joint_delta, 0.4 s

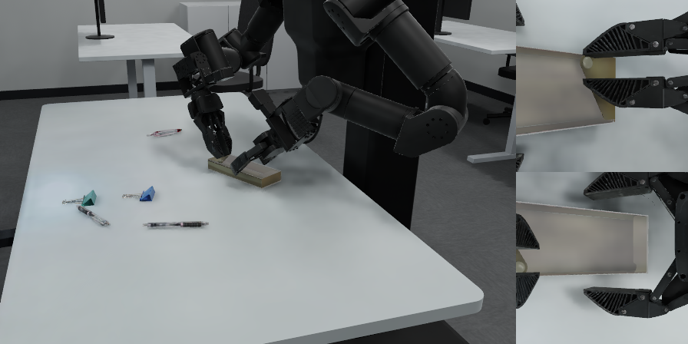R joints -17 -46 45 -133 19 32 85, 248 -49 55, -25 43 -87, 87 50 0, 22. L joints 31 32 -37 -150 -18 57 -24, 194 -8 19, 36 -61 -71, -87 -50 0, 104. Camera 565 1285 540, -28 -89 -37, -95 30 1

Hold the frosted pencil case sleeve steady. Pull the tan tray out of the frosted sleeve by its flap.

R502501504515501486491499 L501499500500500500501462
